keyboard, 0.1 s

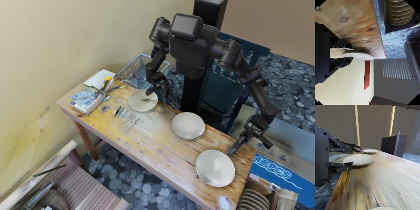R 123 962 817, 52 33 -79, -19 94 27, 33. L 398 990 518, -74 34 -58, -26 -94 -21, 33. Camera 1343, 0 75 66, 100 0 0

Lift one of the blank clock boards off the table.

R> x1 L> d1 f2 x1
